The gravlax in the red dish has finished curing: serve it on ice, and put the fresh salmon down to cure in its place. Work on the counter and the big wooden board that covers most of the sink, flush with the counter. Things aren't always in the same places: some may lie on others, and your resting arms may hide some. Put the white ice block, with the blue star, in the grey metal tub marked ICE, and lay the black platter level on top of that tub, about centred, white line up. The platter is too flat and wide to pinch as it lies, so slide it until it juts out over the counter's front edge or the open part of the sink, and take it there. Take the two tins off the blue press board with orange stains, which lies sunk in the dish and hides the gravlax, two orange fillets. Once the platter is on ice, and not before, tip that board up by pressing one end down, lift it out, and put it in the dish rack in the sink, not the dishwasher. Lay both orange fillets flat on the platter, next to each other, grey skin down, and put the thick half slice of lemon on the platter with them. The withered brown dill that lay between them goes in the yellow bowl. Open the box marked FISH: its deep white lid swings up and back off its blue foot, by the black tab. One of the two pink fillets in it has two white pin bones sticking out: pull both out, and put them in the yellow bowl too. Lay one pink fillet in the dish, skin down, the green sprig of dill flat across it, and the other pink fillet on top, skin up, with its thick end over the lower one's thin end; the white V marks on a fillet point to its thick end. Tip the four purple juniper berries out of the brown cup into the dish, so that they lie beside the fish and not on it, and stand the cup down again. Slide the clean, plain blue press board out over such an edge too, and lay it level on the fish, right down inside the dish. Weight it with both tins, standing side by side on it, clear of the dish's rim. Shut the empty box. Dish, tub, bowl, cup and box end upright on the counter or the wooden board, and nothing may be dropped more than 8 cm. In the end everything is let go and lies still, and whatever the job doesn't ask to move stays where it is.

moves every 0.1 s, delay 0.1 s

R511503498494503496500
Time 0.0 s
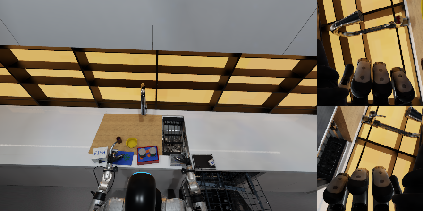C545 R541710346417497555445513417080e562710259 L443704347582476552444484581082e423718262

R521505497488506491500
R528505497483508489500
R530503497483509489500
R531504497483509490495
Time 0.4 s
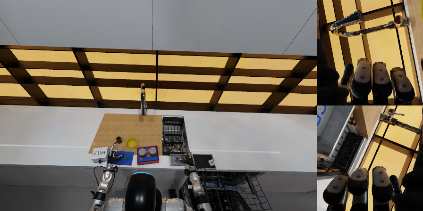C545 R548712344420515559442507419080e566704257 L443704347582476552444484581082e423718262

R532504497483509489495
R532504497483509489500
R532505497483510489500
R532505497483510489500
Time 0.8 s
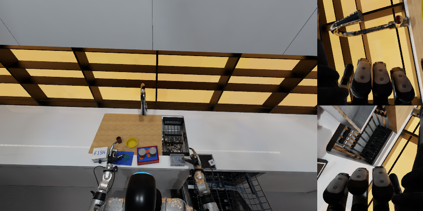C545 R558715342430539560435499424077e570694256 L443704347582476552444484581082e423718262

R533505496483510488500
R535506496482510488495
R536507496482511488495
R536506496483511488500
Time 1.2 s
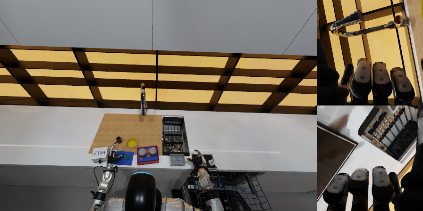C545 R568716341443561555427494431073e572685259 L443704347582476552444484581082e423718262

R536508494482511488500
R536509493482511488500
R537509493482511488500
R538511492481512488495
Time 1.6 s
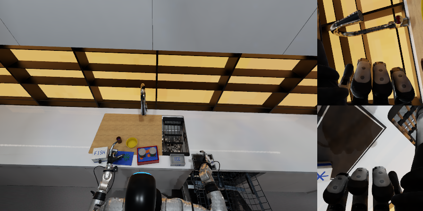C545 R578718341459579545420493440072e572678266 L443704347582476552444484581082e423718262

R540513490479512487495
R542515487478513485500
R544516485478513485500
R544513485479512484500
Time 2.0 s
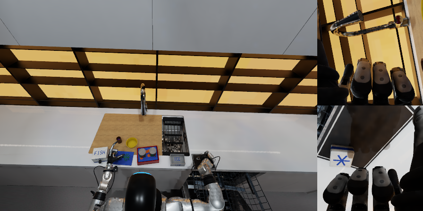C545 R586720340472591532415492448068e571678273 L443704347582476552444484581082e423718262

R544510487480512484500
R533506489486509488500
R530503489488509489495
R528502490488508489495
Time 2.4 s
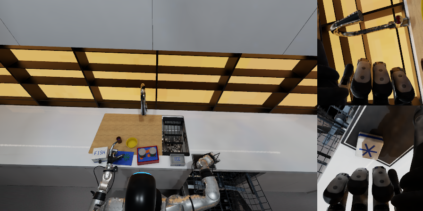C545 R596724338486598514410494457066e570681281 L443704347582476552444484581082e423718262

R527500494489508489500
R523499493492506491500
R518502494496505494500
R513503496498504496500
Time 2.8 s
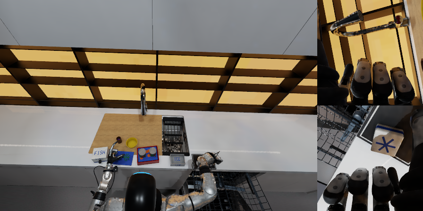C545 R601726337495600503407497462063e568682285 L443704347582476552444484581082e423718262

R511504498499503496500
R511503497498503496500
R511503497498503496500
R511503497498503496500
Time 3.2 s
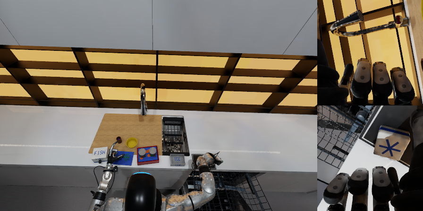C545 R603729337496600501407497464063e568684287 L443704347582476552444484581082e423718262

R510501498499503496500
R509498499500502496500
R508495499501502496500
R507494499501502497500
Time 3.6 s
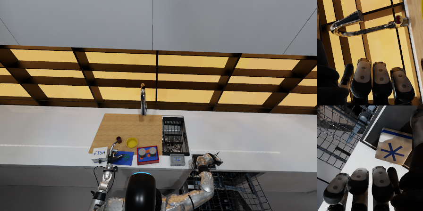C545 R604731336497600499407497465063e567685288 L443704347582476552444484581082e423718262

R507495498501502497500
R507495498501502497500
R507495498501502497500
R507494498501502498500
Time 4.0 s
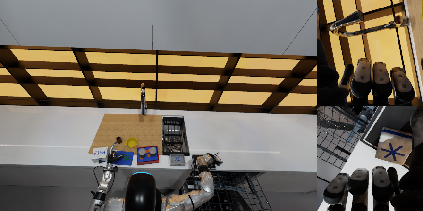C545 R604731336498600499407498464063e567686288 L443704347582476552444484581082e423718262

R507494498500502498500
R507494498500502498500
R507495498500503498500
R507495498501502497500
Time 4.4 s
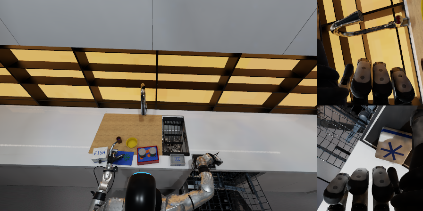C545 R604731336498600499407498464063e567685288 L443704347582476552444484581082e423718262

R507494499501502497500
R507494499501502497500
R507494499501502498500
R507494499501502498500
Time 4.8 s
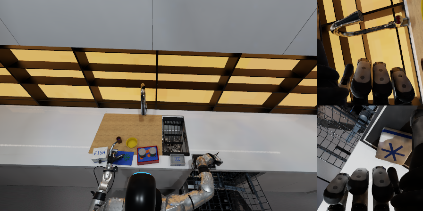C545 R604731336498600499407498464063e567685288 L443704347582476552444484581082e423718262

R507494499501502498500
R507494499501503497500
R507494499501502498500
R507494499501502497500
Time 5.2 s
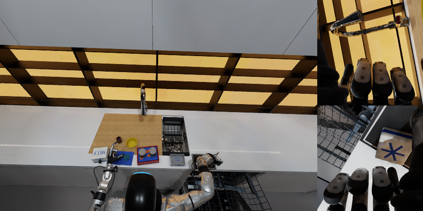C545 R604731336498600499407498464063e567686288 L443704347582476552444484581082e423718262

R507494499501502498500
R507494499501503498500
R506494499501502498500
R506494499501502497500
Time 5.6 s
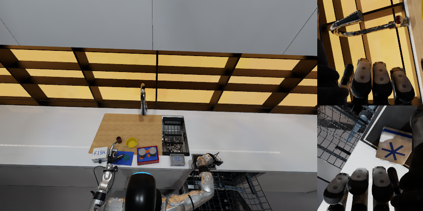C545 R604731336498600499407498464063e567686288 L443704347582476552444484581082e423718262

R506494499501502497500
R507494498501503497500
R507494498501502498500
R507494499501502498500
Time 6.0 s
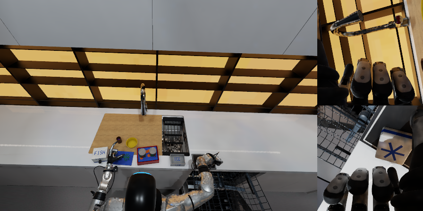C545 R604731336498600499407498464063e567685288 L443704347582476552444484581082e423718262

R506495499
R507495498501502498500
R506495499501502498500
R511499500501503496500
R517502500501503495500
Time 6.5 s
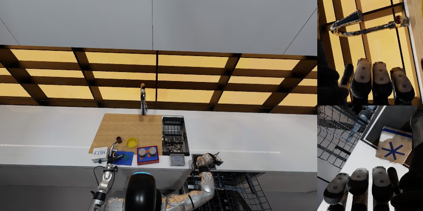C545 R604731336498600499407498464063e567686288 L443704347582476552444484581082e423718262

R517505499501503495500
R514506498501503496500
R509503498501502497500
R508499498501502498500
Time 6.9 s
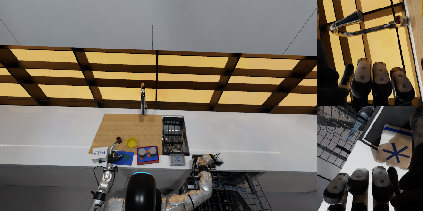C545 R606734337500600500406500465063e566688289 L443704347582476552444484581082e423718262

R507496498501502498462
R507495498501503498462
R507495498500502498486
R507495498500502498489
